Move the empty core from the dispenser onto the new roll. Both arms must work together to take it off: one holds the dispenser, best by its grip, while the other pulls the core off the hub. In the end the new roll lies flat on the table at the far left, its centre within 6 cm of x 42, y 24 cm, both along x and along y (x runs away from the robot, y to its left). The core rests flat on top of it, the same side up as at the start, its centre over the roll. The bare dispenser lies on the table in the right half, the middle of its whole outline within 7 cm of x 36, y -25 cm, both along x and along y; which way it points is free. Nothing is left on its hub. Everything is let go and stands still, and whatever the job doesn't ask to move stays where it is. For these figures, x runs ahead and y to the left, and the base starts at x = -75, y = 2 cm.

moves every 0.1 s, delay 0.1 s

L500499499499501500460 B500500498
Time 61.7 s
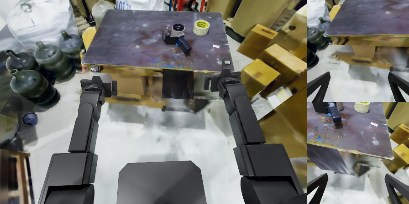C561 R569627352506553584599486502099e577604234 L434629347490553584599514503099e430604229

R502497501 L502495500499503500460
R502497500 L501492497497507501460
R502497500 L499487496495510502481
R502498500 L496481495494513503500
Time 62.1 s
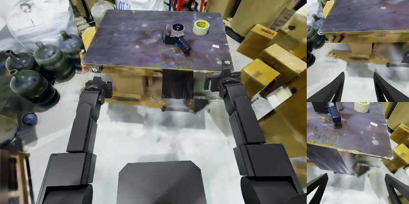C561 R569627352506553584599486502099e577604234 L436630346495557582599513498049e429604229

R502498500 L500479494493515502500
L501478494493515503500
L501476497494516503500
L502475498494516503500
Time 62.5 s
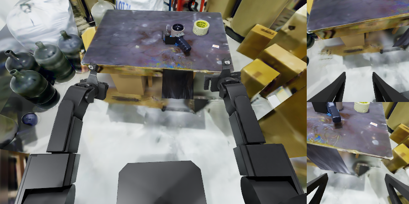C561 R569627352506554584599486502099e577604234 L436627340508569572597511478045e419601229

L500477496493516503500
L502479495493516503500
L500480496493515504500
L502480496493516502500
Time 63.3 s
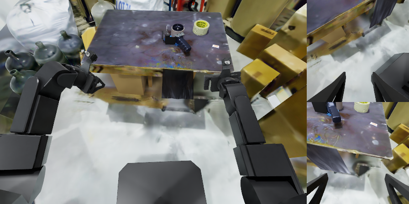C561 R569627352506554584599486502099e577604234 L438614334534585541577501436045e401589241

L498495500498505502500e481482510
L497498500e484485506
L496500499499502503500
L501497502
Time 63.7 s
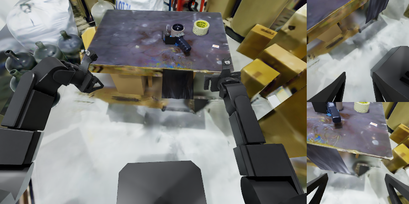C561 R569627352506553584599486502099e577604234 L438613332534587535573499431045e396584243

L502497502
L502497502
L502498502
L501498502
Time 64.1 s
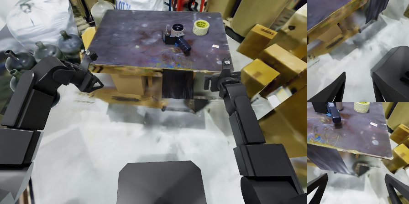C561 R569627352506553584599486502099e577604234 L438613333535587535573499431045e396584244

hold
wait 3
B505499499
B510498497
B515497496
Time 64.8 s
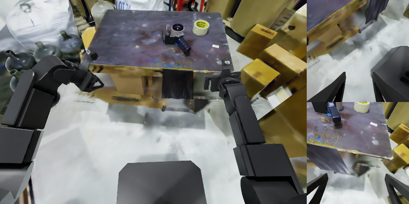C561 R569627352506553584599486502099e577604234 L438613333535587535572499431045e396584245

B519497495
B520496494
B521496494
B520495495
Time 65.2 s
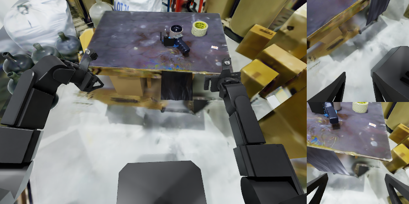C561 R572631356504554584599486504099e583607239 L442615335534587536574499433045e401587245

B520495495
B520495495
B520496494
B521496494
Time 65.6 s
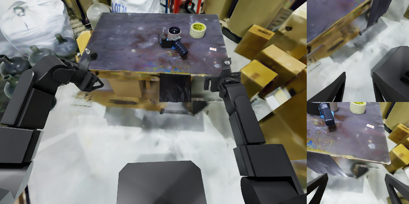C561 R571629355505554584599486503099e580605237 L440614336534587536573499431045e398585247

B521496494
B521495494
B521495495
B520495495
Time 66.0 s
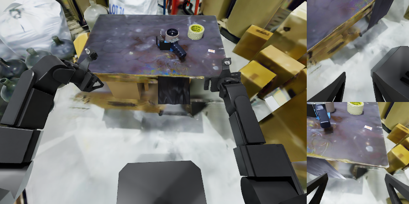C561 R571630361506554584599486502099e579606243 L440615342534587535573499431045e398586253

B520495495
B520496495
B520496494
B520496494
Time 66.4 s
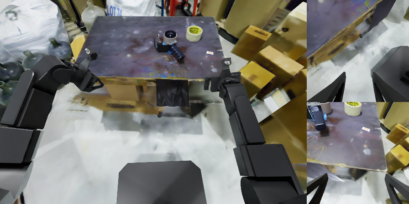C561 R570629357504554584599486504099e580605239 L439614336534587536574499432045e399585247

B521496494
B521495494
B521495495
B521495495
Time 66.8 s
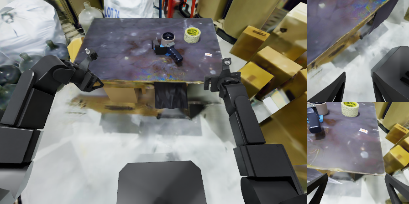C562 R573630354505554584599486503099e583606236 L443615334534587536573499432045e401586245

B521495494
B520496494
B520496495
B520496495
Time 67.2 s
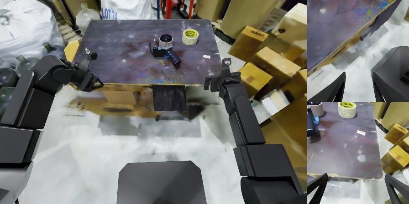C562 R574629355506554584599486502099e582605237 L443614336534587536573499431045e401585246

B520496495
B520495495
B521495494
B521495494
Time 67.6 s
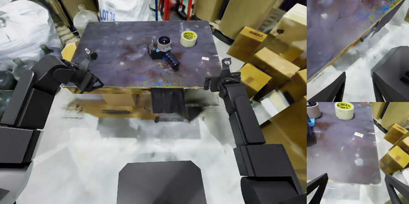C562 R572632355505554584599486503099e582608237 L441617335534587536573499432045e400588245

B521496494
B521496494
B521496495
B520496495
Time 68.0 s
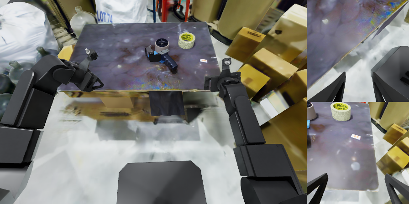C561 R574630355506554584599486502099e583606236 L443615335534587536573499431045e401586246

B520495494
B520495494
B520495494
B521495494
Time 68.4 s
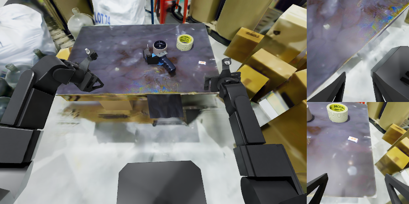C562 R578631354505554584599486503099e587607236 L447616334534587536573499432045e406587244

B521496495
B521496495
B521496495
B520496495
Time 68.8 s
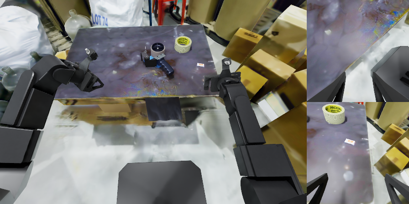C562 R574631355505554584599486503099e584607237 L444616335534587536573499432045e402587246

B520496494
B520495494
B520495494
B521495495
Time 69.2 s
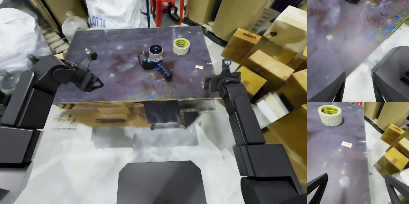C562 R574635354506554584599486502099e583611236 L443620336535587535573499431045e401591246

B521496495
B521496494
B521496495
B521496494
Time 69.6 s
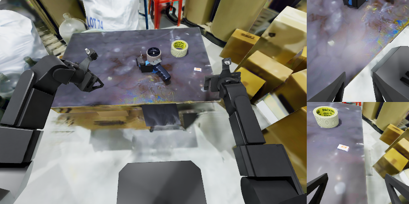C563 R572633348505554584599486503099e582609230 L442618329534587536573499432045e400589239

B520495494
B520495494
B520495495
B520496495
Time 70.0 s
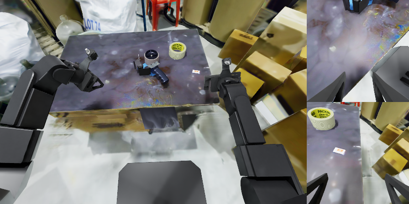C561 R572626351506554584599486502099e580602233 L441611332534587535573499431045e398582243

B521496495
B521496494
B521496494
B521496494
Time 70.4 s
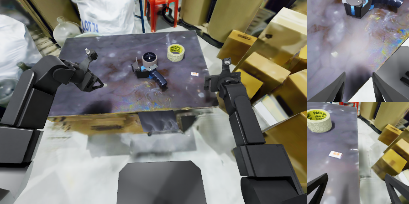C562 R573628350506554584599486503099e582604232 L442613331534587536573499431045e400584242

B521496494
B520496495
B520495495
B520495494
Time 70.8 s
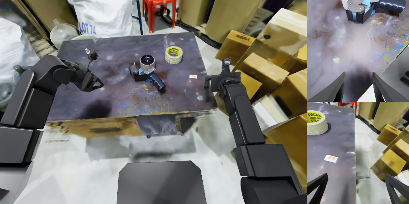C561 R572631355506554584599486502099e581607237 L441616336534587535573499431045e399587247

B520495494
B521496494
B521496494
B521496495
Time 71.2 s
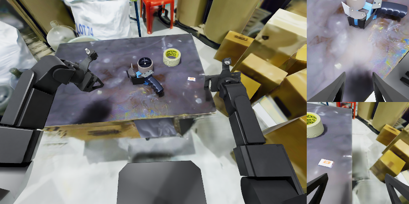C561 R574630354506554584599486502099e583606236 L443615335534587535573499431045e401586246

B521496495
B521496495
B521496495
B520496494
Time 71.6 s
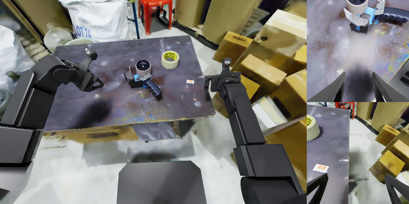C562 R572625355506554584599486502099e581601237 L441610336534587535573499431045e399581247

B520495494
B520495494
B520495494
B521496495
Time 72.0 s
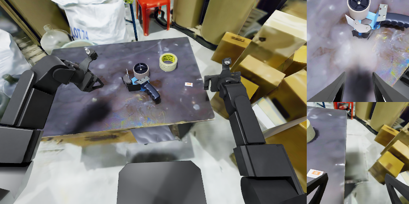C562 R571629357506554584599486503099e580605239 L441614338534587536573499431045e398585249

B521496495
B521496495
B521496495
B521496494
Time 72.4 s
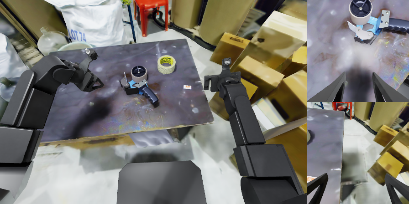C561 R570631358504554584599486504099e581607240 L439616337534587536574499433045e399587247

B520496494
B520496494
B520496494
B521496495
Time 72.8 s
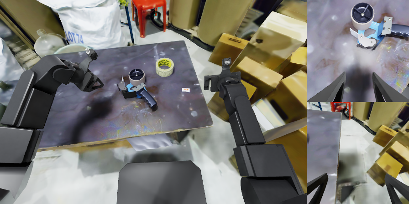C561 R573629357505554584599486503099e582605239 L443614337534587536573499432045e401585248

B521496495
B521496495
B521495495
B521495494
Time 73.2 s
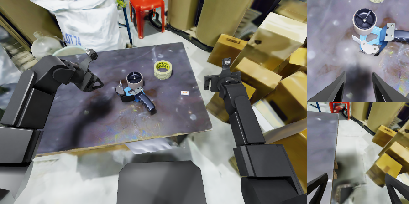C561 R572628355506554584599486502099e581604237 L442613337535587535572499431045e399584247

B521495494
B521496494
B520496494
B520496494
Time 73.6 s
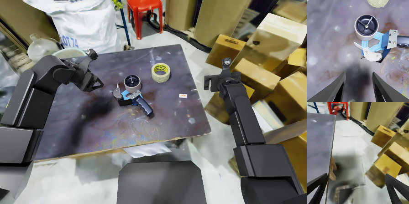C561 R570629358505554584599486503099e580605240 L440614338534587536573499432045e398585248

B520496495
B520496495
B521496495
B521496494
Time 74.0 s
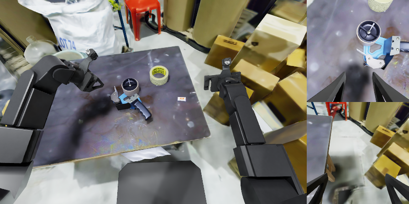C562 R578631355505554584599486503099e587607237 L447616335534587536573499432045e406587246

B521496494
B521496494
B521496494
B521496495
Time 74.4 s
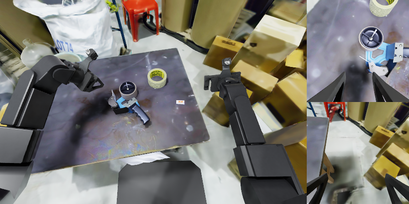C561 R576628355506554584599486501099e583604237 L445613337535587535572499431045e401584249

B521496495
B520496495
B520495495
B520495494
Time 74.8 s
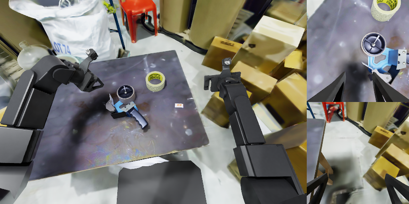C562 R571631354505554584599486503099e581607236 L441616334534587536573499432045e399587245

B520495494
B521496494
B521496494
B521496495
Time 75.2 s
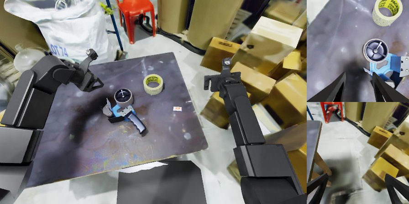C561 R573630358504554584599486504099e584606240 L443615337534587536574499432045e402586247

B521496495
B521496495
B521496494
B516497496
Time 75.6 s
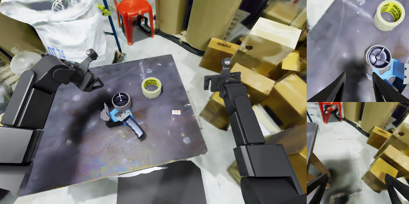C562 R572631356506554584599486502099e580607238 L441616337535587535572499431045e398587248

B511498497
B506499499
hold
hold
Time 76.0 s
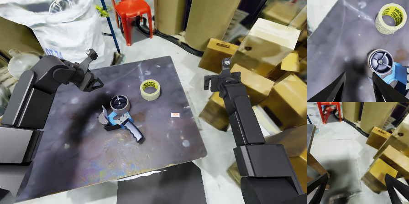C562 R571631357506554584599486503099e579607238 L440616337534587536573499431045e398587248

hold
L506500500500501501500
L511501500499502502500
L526501500498504503500
L539499503498506504500e508496523
L540497503500507501500e505494522
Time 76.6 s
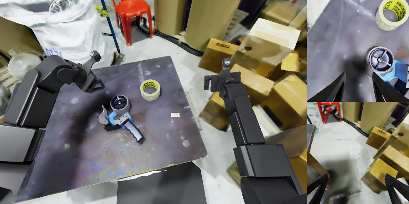C562 R570631356506554584599486503099e579607238 L442618337530590531572500431045e398587250

L539497500499508503500
L538498501498506504500
L550497502498508503500e517497530
L540496502499507500500e508492525
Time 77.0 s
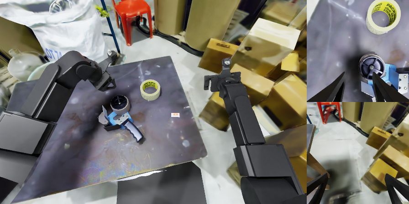C562 R570631356506554584599486503099e579607238 L455619337527593525567501425045e401585258

L532497501499507502500
L534499501498506504500
L546499501497508504500e521493532
L539499501498506501500e513489528
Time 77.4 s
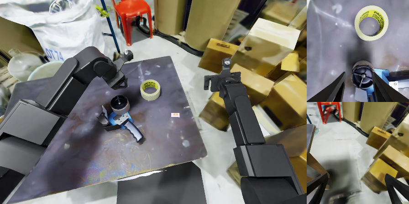C562 R570631356506554584599486503099e579607238 L466618338524595520560501420045e405583267

L531499502498506503500
L533502501497505504500
L547502501496507504500e528490533
L538499501498506502500e518485529
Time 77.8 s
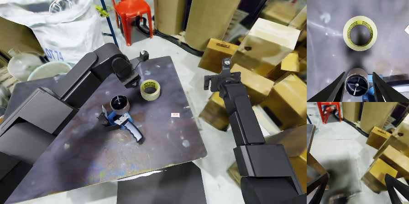C562 R571631356506554584599486503099e579607238 L476619338521597515556501417045e410581275

L529500503499506504500
L532506502497505504500
L543508499496507504500e532488528
L535503500498505502500e523483526
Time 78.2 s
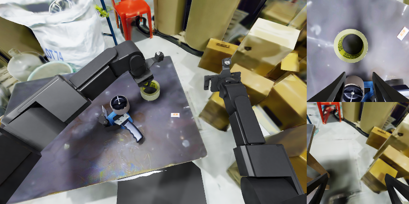C562 R570631356506554584599486503099e579607238 L487620339517598510550500413045e417577285

L515507503500503502500
L507515502
L506519499
L510517497e506494507
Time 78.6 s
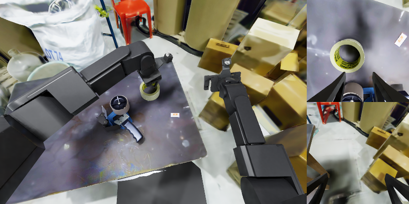C562 R570631356506554584599486503099e579607238 L494624341515599508546500411045e422573292

L511514495e505491509
L506510497
L503500505
L503502503
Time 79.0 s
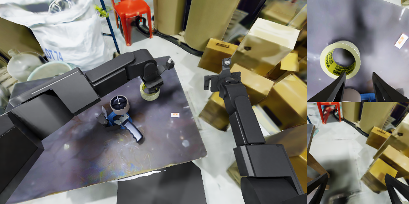C562 R570631356506554584599486503099e579607238 L496630339515599506546499411045e423571293

L504505501e503493506
L504506501e503492507
L502505501
L502502503
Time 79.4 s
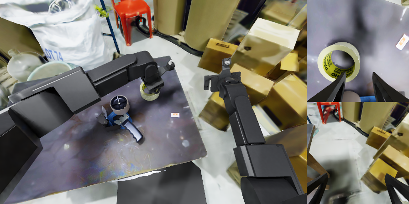C562 R570631356506554584599486503099e579607238 L497632338515599506545499411045e424570295

L502500501
L503499501
L504499501
L504499501
L503499501
L502499501
L502498501
L502498500
L502499500
L502499500
L502499500
L502499500
L502500499
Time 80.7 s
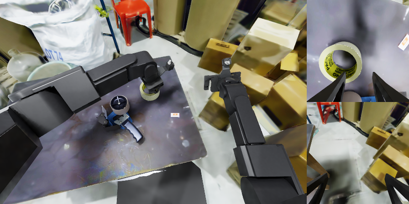C562 R570631356506554584599486503099e579607238 L497632339515599507545499411045e424570295

L502500499
hold
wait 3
L500506500
L499512499
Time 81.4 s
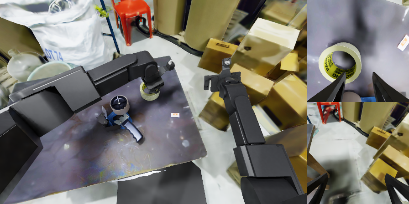C562 R570631356506554584599486503099e579607238 L497632339515599507545499411045e424570295

L498525498500499501500
L497533498
L498537493
L496534493
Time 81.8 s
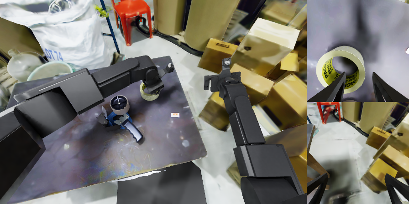C562 R571631356506554584599486503099e579607238 L498638341516598510546501411045e426571295

L497524496
L497517498
L499511497
L499507496
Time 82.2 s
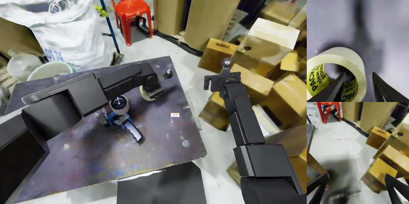C562 R571631356506554584599486503099e579607238 L497647341515599509546501411045e429573294

L499505495499500500460
L499504496499500500460
L499504495499500500468
L499503497500499500487
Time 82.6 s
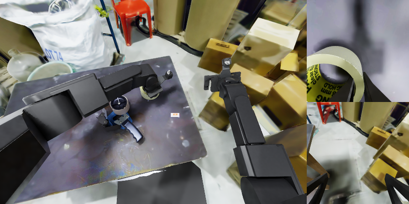C562 R571631356506554584599486503099e579607238 L497648340515599508546500411014e429574294

L499503497500500500487
L499503497499500500487
L499503497
L498503497
R496496498499499500500 L498498497
R493493496498498500500 L499493497499498500490
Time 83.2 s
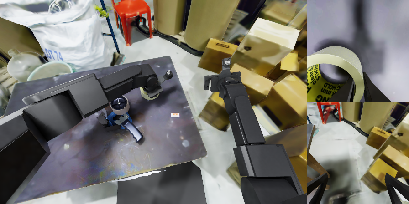C562 R571631356506554584599486503099e579607238 L497648340515599509546501411014e429574294

R484481491498495500500 L499478498500497500490
R477475485496493501500 L501464499500496498490
R473476482496492501467 L501451506502496496490
R473479482497492500467 L498448510503495497490
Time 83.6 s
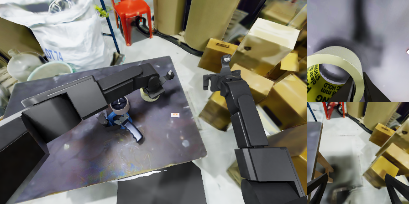C562 R565625352501560580599487509093e579607237 L498643336513599505550498413014e428574293

R475484481496492500480 L498448512504495498490
R474490477496492500500 L489452514504496497490
R474495476496492500500 L477457514504496497490e471474506
R476499476496493500500 L468464515504494499490e468471505
